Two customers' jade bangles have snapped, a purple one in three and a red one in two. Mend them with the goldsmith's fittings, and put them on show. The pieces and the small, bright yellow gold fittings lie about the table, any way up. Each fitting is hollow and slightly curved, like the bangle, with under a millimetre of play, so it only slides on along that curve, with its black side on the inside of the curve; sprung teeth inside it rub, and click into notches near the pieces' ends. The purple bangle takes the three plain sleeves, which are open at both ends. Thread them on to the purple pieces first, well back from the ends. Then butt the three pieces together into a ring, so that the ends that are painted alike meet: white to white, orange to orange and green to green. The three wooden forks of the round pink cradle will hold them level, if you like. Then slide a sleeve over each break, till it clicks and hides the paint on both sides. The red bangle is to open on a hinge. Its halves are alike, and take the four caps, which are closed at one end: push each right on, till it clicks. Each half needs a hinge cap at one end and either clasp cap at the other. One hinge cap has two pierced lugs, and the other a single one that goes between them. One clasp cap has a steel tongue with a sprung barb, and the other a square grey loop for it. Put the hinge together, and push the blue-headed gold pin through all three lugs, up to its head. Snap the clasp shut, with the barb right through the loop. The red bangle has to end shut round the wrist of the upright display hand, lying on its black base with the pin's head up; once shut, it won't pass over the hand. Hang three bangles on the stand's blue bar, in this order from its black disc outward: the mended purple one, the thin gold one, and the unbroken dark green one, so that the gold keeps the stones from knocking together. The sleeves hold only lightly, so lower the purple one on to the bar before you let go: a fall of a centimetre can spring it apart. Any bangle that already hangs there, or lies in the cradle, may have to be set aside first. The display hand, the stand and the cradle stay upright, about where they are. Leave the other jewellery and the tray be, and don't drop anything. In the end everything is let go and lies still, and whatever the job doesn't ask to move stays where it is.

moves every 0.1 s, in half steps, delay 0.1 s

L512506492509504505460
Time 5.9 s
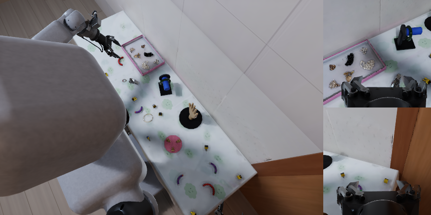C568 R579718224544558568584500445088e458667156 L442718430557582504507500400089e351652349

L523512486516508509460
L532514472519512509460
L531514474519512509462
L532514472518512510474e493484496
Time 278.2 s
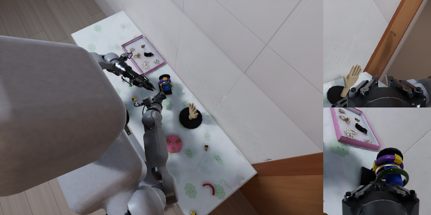C568 R504758389520550584581443514007e504713236 L494711362581504441450451428017e366661368

R499510502e512496505
R502512501e515496505
R503508500
R500506497
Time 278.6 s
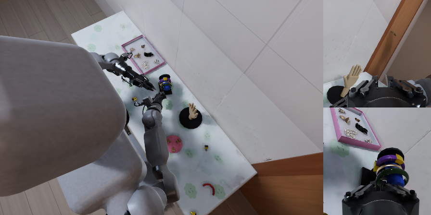C568 R505760389520550584581443515007e505712237 L494711362581504441450451428017e366661368

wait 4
R500504497
R501504498
R500506500
R500506500
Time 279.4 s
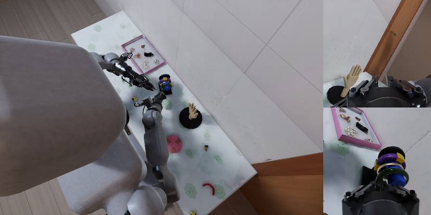C568 R505760389520550584581443515007e505712237 L494711362581504441450451428017e366661368

R498504499
R500500500
hold
hold
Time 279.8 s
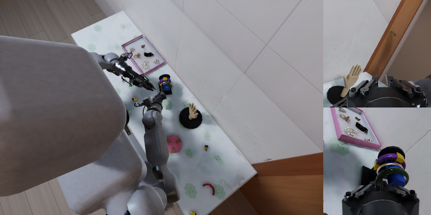C568 R505760389520550584580442514007e505712237 L494711362581504441450451428017e366661368

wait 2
R497500500500500500514 L500500500500500500508
R497500500500500500505 L500500500500500500508
L500500500500500500506
hold
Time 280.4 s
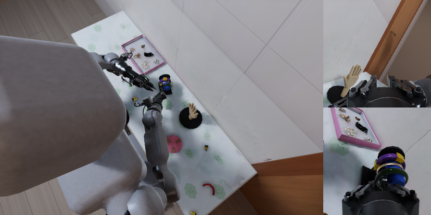C568 R505760389520550584581442515013e505712237 L494711362581504441450451428024e366661368

hold
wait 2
R498494487
R495486475
R493482468
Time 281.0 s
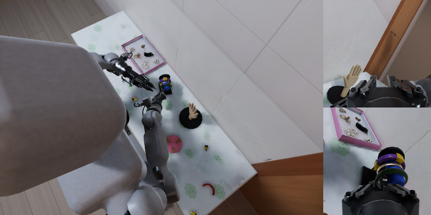C568 R504759387520550584580442514012e505713235 L494711362581504441450451428025e366661368

R492480469
R493474478
R495472488
R497472495
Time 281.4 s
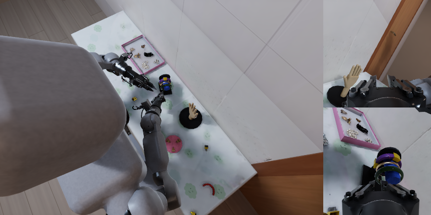C568 R503754382520550584581443514012e506712230 L494711362581504441450451428025e366660368

R500478494 Le503490508
R501482496 Le502490510
R501484496
R503488497
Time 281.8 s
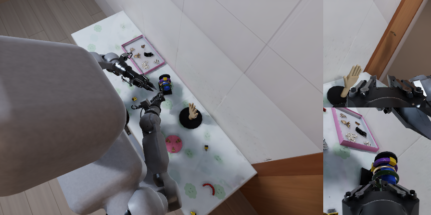C568 R502750381520550584581443514012e507712230 L494711362581504441450452428025e367660369

R503490497
R503490497
R501488498
R501492498e491502495
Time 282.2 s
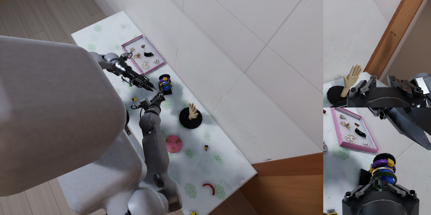C568 R502748381520550584581443514012e507712229 L494711362581504441450451428025e367659369

R501496498e490502494
hold
R504498501
R504498501
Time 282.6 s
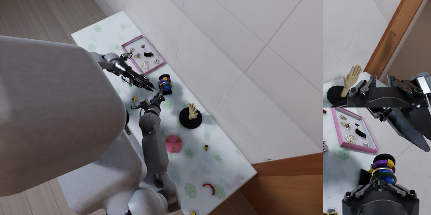C568 R502748381520550584580442515012e507712228 L494711362581504441450451428025e367659369

R503498500
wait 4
R503500497501498498500e507498495
R505498491499492492500e526492488
R511498481500482482500e551484478
R516496469499474473500e574472466
R523506449495468466500e595458455
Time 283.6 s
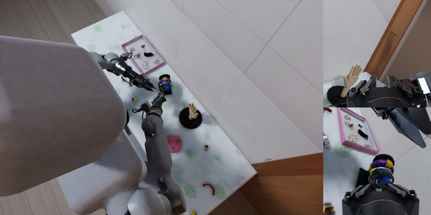C568 R505748376516548586571434523012e516708223 L494711362581504441450451428025e367659369

R524508433493462462500e607444447
R533518413487460460500e612426438
R543528389481458457500e611408430
R557534367476458458500e602392422
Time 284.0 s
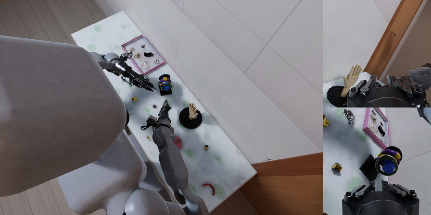C568 R512752358505553585539421547012e537694210 L494711362581504441450451428025e367659369

R570538343470460458500e587378414
R580534326466464460500e570368410
R586530312460470463500e549364407
R588518307459476467500e525366407
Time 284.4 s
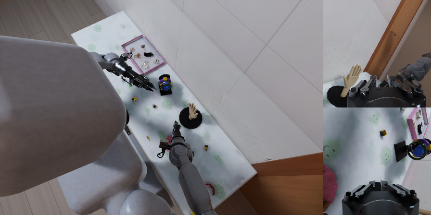C568 R529760322503572569501431572012e551669192 L494711362581504441450451428025e367659369

R583506307461482472500e503372408
R575496313463486476500e482382411
R559486328466490481500e467398419
R546480349471496485500e458414429
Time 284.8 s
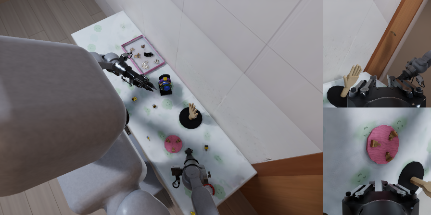C568 R545761282511587547481455587012e550645174 L494711362581504441450451428025e367659369

R531480373476498488500e455432439
R520482401481500491500e457448452
R512484428485502495500e466464466
R506488460494500498500e479478479
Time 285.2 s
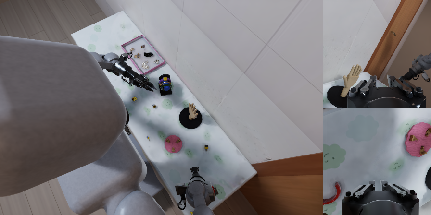C568 R550757261517593534478470593012e542633164 L494711362581504441450451428025e367659369

R500496484e491490492
hold
hold
hold
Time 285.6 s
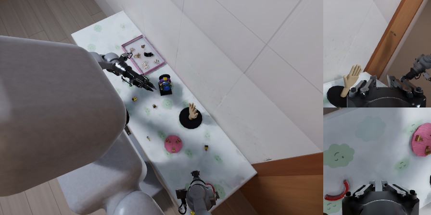C568 R551756258517593533478471593012e540631162 L494711362581504441450451428025e367659369

hold
R507504485497506500500e497496497
R524510442487518502500e485486487
R541518382479534506500e465476473
R543522344475550510500e448472463
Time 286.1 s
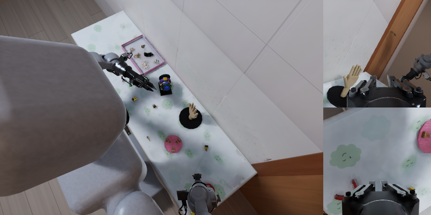C568 R554758247519595524491477597012e536629159 L494711362581504441450451428025e367659369

R526524327474560515500e436478458
R500524338479562519500e427494456
R472526362486564525500e419512456
R453526404493556523500e428522464
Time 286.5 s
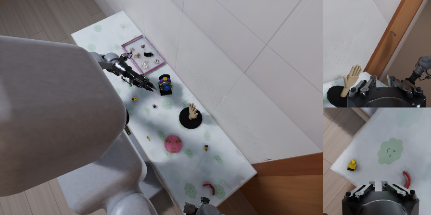C568 R553763214509600502536495593012e524627152 L494711362581504441450451428025e367659369

R455522442497542519500e446522477
R465516473499524513500e468516488
R489506491500510506500e488508495
R497500497
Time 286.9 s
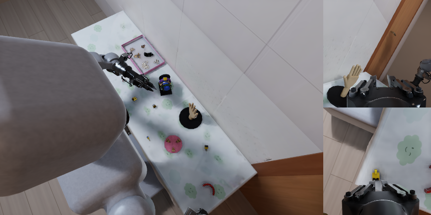C568 R546766207500600500554500584012e516630148 L494711362581504441450451428025e367659369

hold
hold
hold
L502504507500498503500e500498500
L505516528499490507500e499494502
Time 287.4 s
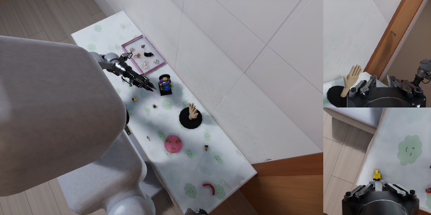C568 R546766206500600500555500584012e515630148 L494712362581504442451451428025e366659369

L507532556501480514500e496486502
L502556586502470523500e493480502
L494570611502462528500e492474503
L481586632504456535500e490468505
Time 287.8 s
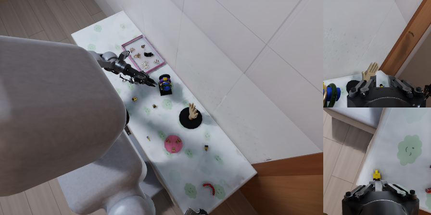C568 R546766206499600500555500584012e515630147 L495721379590517460474446420025e366655370

L461598646504452541500e492466506
L439604656506450545500e493464508
L414608661509448548500e495462509
L391604660509448548500e496462510
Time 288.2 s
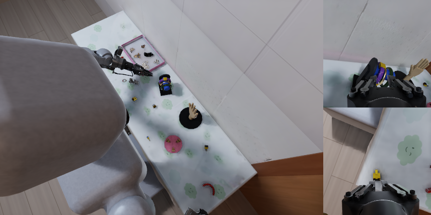C568 R546766206499600500555500584012e515630147 L485743412588547496523450417025e364649371

L369598648508450549500e501462511
L353586640509454550500e502464513
L346568623511458549500e504466511
L345552606510460546500e504470511
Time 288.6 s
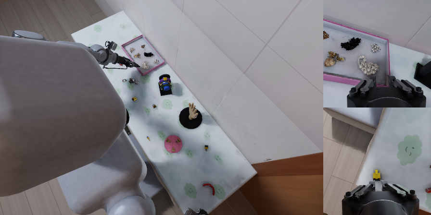C568 R546766206499600500555500584012e515630147 L456761441562574527565471430025e365642374

L353540587507466543500e506474511
L369526569505472536500e506478511
L392514555506478529500e506482508
L418508537504484522500e505488507
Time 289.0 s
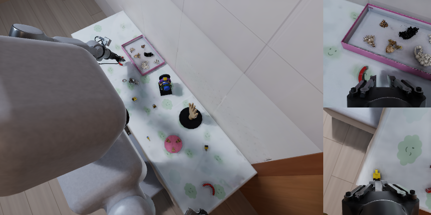C568 R546766206499600500555500584012e515630147 L429767456532585541584495445025e366637376

L452502519502490513500e503492503
L481500510502496504500e502496501
L495500503
hold
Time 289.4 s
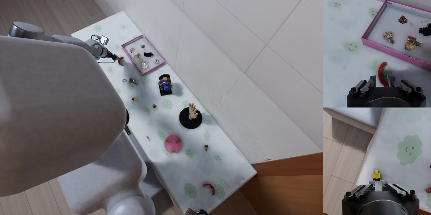C568 R546766206499600500555500584012e515630148 L423767458526586544586500449025e367636377

hold
hold
R497512500498500499524 L500510506
R494522500498500496524 L501520511
R493524499497500497517 L502520513
